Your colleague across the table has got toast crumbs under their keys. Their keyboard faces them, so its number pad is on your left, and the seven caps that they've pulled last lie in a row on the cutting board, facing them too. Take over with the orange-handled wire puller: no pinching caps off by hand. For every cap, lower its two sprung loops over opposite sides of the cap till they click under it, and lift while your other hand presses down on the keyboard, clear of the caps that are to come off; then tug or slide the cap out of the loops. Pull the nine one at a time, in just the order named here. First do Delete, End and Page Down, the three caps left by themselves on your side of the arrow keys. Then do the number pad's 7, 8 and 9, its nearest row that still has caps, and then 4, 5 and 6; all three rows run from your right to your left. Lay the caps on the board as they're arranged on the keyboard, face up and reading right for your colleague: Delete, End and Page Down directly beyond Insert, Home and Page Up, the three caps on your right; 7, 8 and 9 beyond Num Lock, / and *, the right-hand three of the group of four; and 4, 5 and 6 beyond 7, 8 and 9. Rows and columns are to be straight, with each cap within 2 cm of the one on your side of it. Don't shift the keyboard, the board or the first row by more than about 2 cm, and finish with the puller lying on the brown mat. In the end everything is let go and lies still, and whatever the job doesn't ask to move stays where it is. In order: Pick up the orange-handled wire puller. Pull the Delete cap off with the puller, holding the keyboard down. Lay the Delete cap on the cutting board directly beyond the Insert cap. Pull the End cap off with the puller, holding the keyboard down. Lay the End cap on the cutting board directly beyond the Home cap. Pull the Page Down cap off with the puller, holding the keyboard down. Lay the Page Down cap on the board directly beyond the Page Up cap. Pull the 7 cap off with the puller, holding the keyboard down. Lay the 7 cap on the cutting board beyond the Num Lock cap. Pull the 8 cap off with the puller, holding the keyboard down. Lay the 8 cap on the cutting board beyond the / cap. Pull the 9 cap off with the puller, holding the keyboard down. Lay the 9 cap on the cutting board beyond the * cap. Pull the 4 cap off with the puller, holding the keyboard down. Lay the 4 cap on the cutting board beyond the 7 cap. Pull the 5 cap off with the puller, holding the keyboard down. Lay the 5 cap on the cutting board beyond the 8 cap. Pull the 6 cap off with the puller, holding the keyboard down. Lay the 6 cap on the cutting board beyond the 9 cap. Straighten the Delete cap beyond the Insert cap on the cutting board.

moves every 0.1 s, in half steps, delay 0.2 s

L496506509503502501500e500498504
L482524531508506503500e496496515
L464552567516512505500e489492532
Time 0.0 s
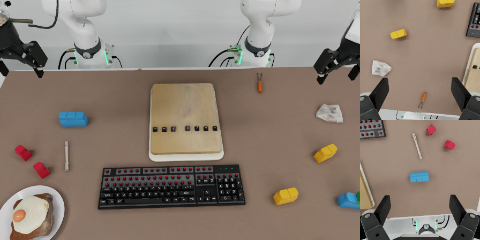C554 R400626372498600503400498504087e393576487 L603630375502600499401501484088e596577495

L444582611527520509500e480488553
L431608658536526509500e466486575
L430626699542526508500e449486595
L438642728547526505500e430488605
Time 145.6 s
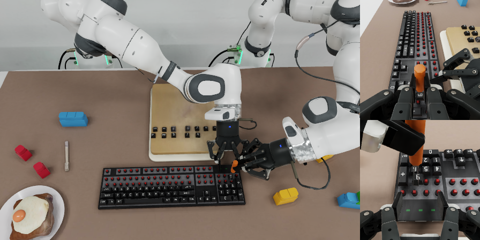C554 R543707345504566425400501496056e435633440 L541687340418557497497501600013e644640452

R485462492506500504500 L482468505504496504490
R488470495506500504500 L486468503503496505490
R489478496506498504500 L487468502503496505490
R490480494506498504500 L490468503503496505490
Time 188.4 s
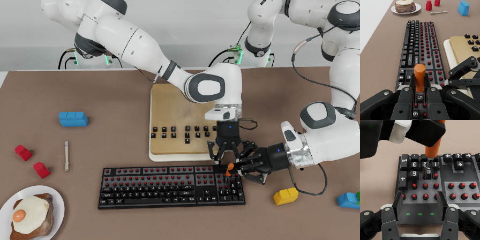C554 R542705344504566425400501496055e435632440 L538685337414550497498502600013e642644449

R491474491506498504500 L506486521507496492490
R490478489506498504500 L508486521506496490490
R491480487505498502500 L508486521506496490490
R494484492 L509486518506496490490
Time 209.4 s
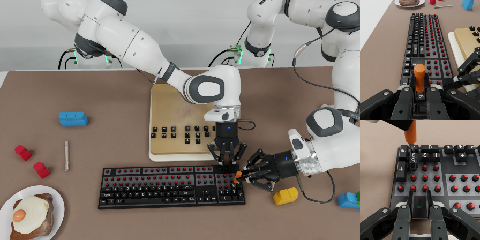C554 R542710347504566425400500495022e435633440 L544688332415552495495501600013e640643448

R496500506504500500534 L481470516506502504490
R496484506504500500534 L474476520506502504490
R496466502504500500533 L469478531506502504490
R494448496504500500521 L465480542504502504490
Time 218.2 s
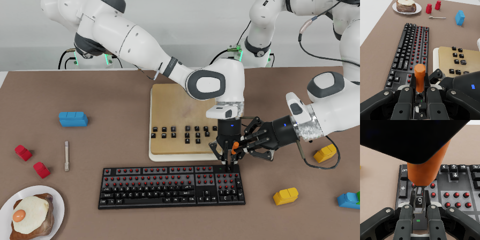C554 R542699344504568427400499495016e434630441 L540667347420560495484487598013e643623459

R442484563 L544514561533468454490
R434488565 L550516560532468453490
R429492565 L555516560532468453490
R427492564 L557516561533468450490
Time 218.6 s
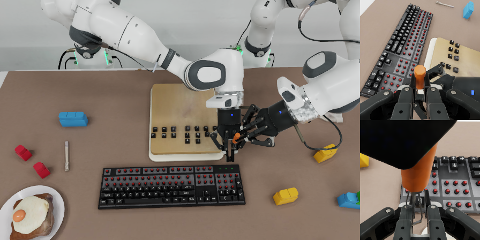C554 R542697353505568427400500493016e430623442 L543667356434575495465474590013e639608466

R424490563496506502490 L558514563533468450490
R425490560496506502490 L558512563533468450490
R426490557496506502490 L557512561533468450490
R429492554496506502490 L556510559532468453490
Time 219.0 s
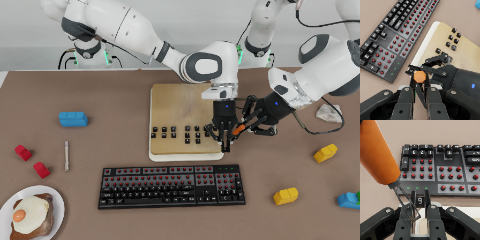C554 R539697362506568427400501493016e427617443 L547668365449586501447468578013e632598472

R429496549496506502490 L557506556531468451490
R428502543497508504490 L559506555531468451490
R425508533497508504490 L567506554530470449490
R423512521497510504490 L573506551531470446490
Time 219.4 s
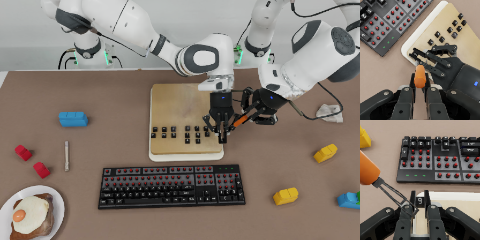C554 R538697369507568427400501492016e425613444 L549668373461592509433465565013e625591475

R420514511497510504490 L581506549531470446490
R421514504496510504490 L581516545530470444490
R423514498495510503490 L585526545530470444490
R427512497495510503490 L581542540529470445490
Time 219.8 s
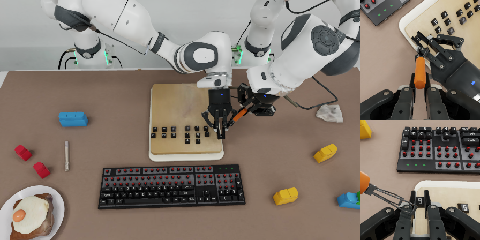C554 R536700373506569428400501492016e424611445 L554673384479595524417469546014e617588476

R441506498496508502490 L557552538527470451490
R452502502496506502490 L531536522518480464490
R457502504496504502490 L521544514517482467490
R458504505496504500490 L517556512520482468490
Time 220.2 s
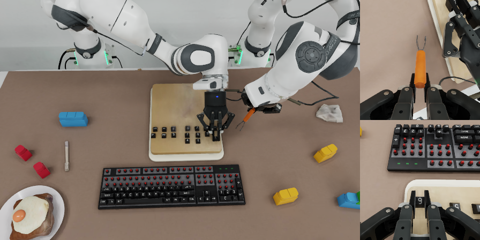C554 R533701372505569427400500494016e423611445 L561680390492593535407481531013e613588474

R458504505496504500490 L514554506517486471490
R458506505496504500490 L507568501517486476490
R460508505496504502490 L504572496516486479490
R459508503 L504562491513488482490
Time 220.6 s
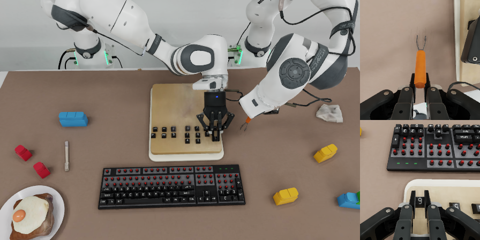C554 R533702372505568427400500494016e423611444 L564690394501590543402492520013e611591469

R459510503 L503558487511492486490
R462510504 L504560485507496487490
R462510505 L505574488507498487490
R464510505 L507582487505498488490
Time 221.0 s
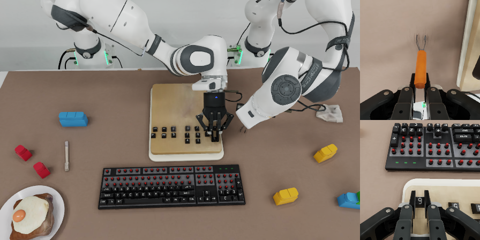C554 R532703372504568427400499493016e423611444 L563693395503588547401495515013e611594464

R464510505 L508590489506500490490
R464510505 L509596491504502491490
R464510505 L512602492504502491490
R464510505 L513606494504502491490
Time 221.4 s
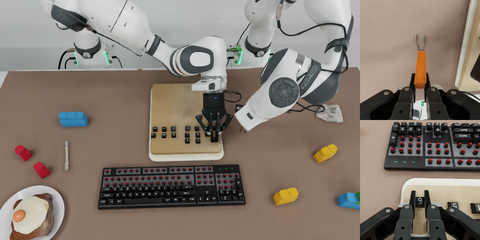C554 R532703372504568427400499494016e423611444 L563693394503588548401496514013e611595463

R464510505 L513610496504502491490
R462510504 L514614497505502493490
R464508505 L514618497505502493490
R474502506 L515618499505502493490
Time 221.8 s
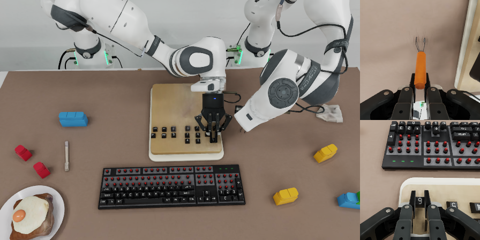C554 R530705372503568426400499495016e422611444 L562693393503588548401496514013e611595463

R481498507 L515618499505502493490
R486498507 L516616501504502491490
R487498506 L516616501504502491490
R487498506 L516616501504502491490
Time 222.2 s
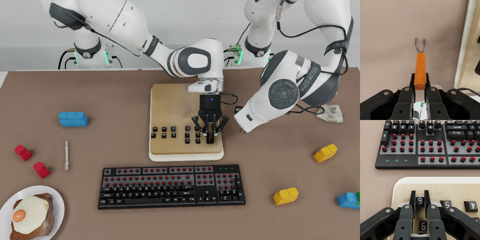C554 R528705372502567426400499496016e422610445 L562693393503588548401496513013e611596462

R489498505 L516616501504504491490
R493498504 L516616501504504491490
R496498502 L516616501505504493490
L516616501505504493490
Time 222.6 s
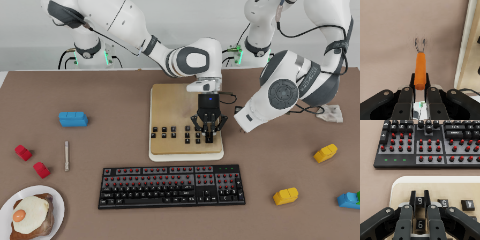C554 R527705373503567426400499495016e421609445 L562693393503588548401496513013e611596462

L517616503505504493490
L517616503505504493490
R503502501 L517616503505504493490
L517616503505504493490
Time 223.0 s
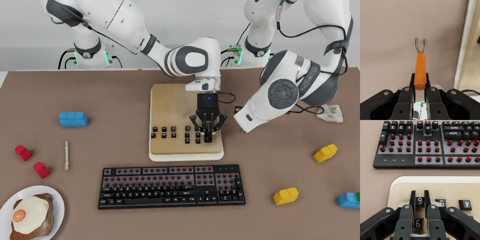C554 R527705373503567426400499495016e421608446 L562693393503588548401496513013e611596462

L517616503505504493490
L517616503505504493490
L517616503505504493490
L517616503505504493490
L517616503505504493490
L517616503505504493490
L517616503505504493490
L517616503505504493490
L517616503505504493490
L517616503505504493490
L517616503505504493490
L517616503505504493490
R503504501 L517614503505504493490
R502506499 L517610503505504493490
R502508499500502500514 L517600503505504493490
R501508497500502500506 L517588503505504493490
R501508497500502500506 L517570503505504493490
R501508497 L517552503505504493490
R500502496 L517530503505504493490
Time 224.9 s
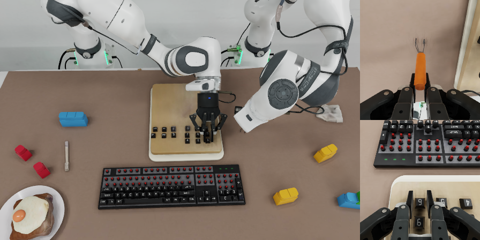C554 R527705373503567426400500495022e421608446 L562693393503588548401496513013e611596462

R501494497 L517510503505504493490
R501480497 L517490503505504493490
R499466498 L517468503505502493490
R495456498 L515454499504502494490
R487450500 L510444493502502495490
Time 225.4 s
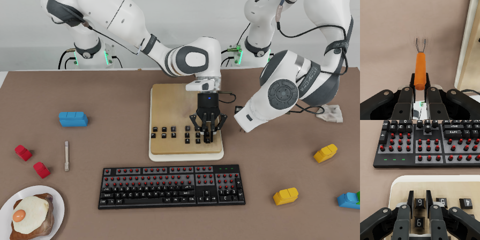C554 R527704373503567426400501497021e421608446 L563692394504587549401497513013e611596462

R469454500 L507444492
R453460501 L506450495
R436472505498496505500 L505462497
R423482512500496504500 L506470499
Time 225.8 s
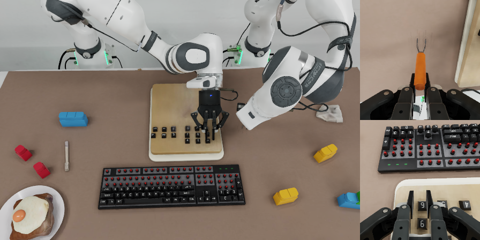C554 R527700372503567426400502498021e419606447 L564688393504587549401497514013e611596463

R410486516500494504516 L504476500
R400486519500496504516 L504478500
R390484522497498504516 L504478500
R383484525 L504478500
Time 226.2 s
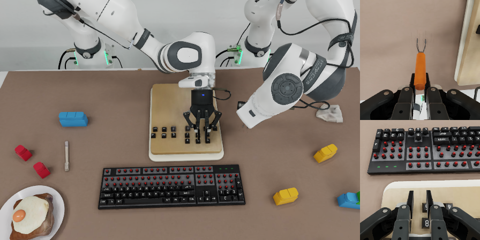C554 R518699372503568427400501497034e414601449 L564686393505587549401498514013e610595463

R379484527 L504482498
R375484527 L504488498
R377484526496498504500 L502494499
R378484525496498504500
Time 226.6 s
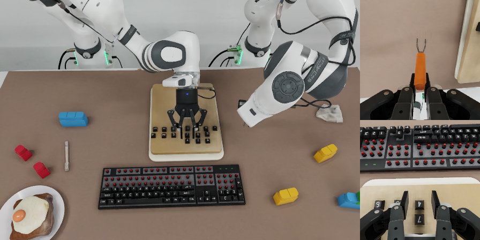C554 R502699373503569428400502497038e406593455 L564684393506587550401498514013e610595463

R386484523493498504500
R395484523493498504500 L499504498
R421486522493498504500 L499504498
R431486519492496506500 L499504498
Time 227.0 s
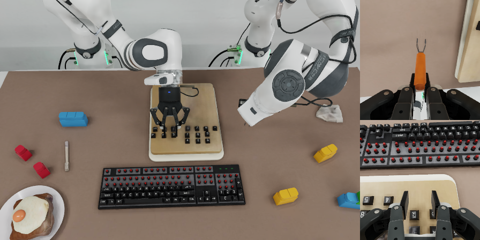C554 R490699375503570428400502497038e401588461 L564683393506587550401499514013e610595463

R441488516492496506500 L502504499
R449488514493496504500 L502504499
R450492512493496504500 L504504498
R454492510493496504500 L502504499
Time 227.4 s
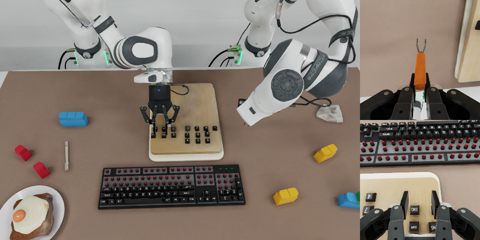C554 R483699376503569428400502498038e400584466 L564683393506587550401499514013e610595463

R460494509493496504500
R465498511493496504500
R470500511493496504500
R473504509494496505500
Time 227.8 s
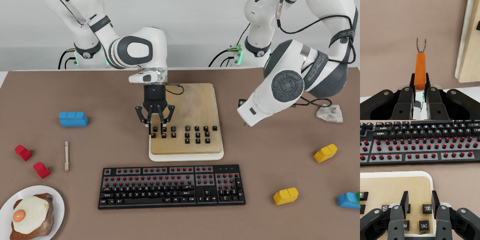C554 R480699376503569428400502497038e399583468 L564684393506587550401499514013e610595463

R477506507494496505500
R478504505494498505500
R479504504495498503500
R480504501496498504500
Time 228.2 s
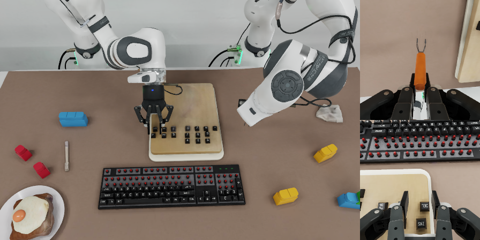C554 R479700377504569428400502497038e399583469 L564684393506587550401499514013e610595463

R480502501496498504500
R480502501496498504500
R482502500496498504500
R482502500496498504500
R482500500496498504500
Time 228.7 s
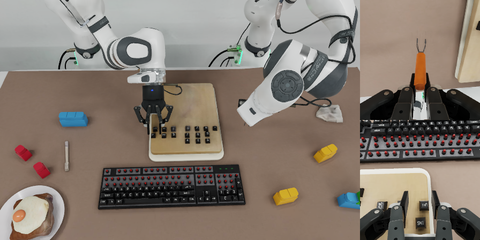C554 R479701377504569428400502497038e399583469 L564684393506587550401499514013e610595463

R487498500
R491494500
R496492502
R498492501
